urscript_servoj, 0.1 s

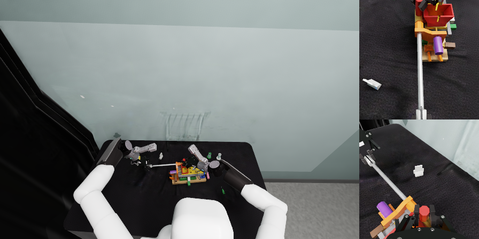R joints 62 32 -79 -81 64 21 6, 561 39 156, 49 71 -50, 82 -57 -1, 16. L joints -89 48 111 -56 -46 4 -65, 526 275 121, 8 -49 -87, -99 -16 0, 18. Camera -79 65 1197, 70 2 -71, 5 -100 3
servoj([1.0857, 0.5587, -1.3760, -1.4189, 1.1155, 0.3746, 0.1096]) # right
rq_move(195) # right
servoj([-1.5488, 0.8430, 1.9397, -0.9807, -0.7978, 0.0618, -1.1352]) # left
rq_move(189) # left

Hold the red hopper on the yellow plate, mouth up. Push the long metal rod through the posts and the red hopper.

rq_move(255) # right
servoj([-1.5506, 0.8372, 1.9384, -0.9991, -0.8014, 0.0835, -1.1210]) # left
rq_move(255) # left
